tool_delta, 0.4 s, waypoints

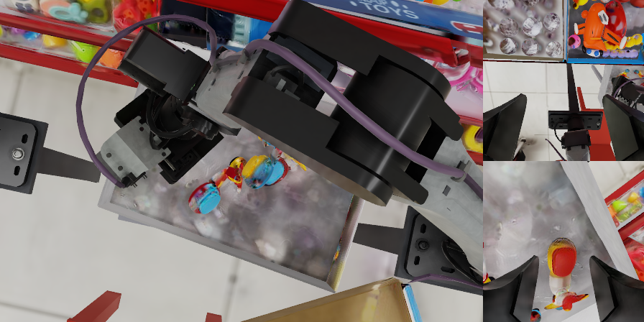R -64 889 102, -43 87 -25, -66 -11 75, 59. L -286 409 351, 9 89 44, 98 -1 -19, 87. Camera 948, 4 100 7, 100 -4 0

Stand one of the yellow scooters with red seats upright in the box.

R490495514500500500501 L500500500
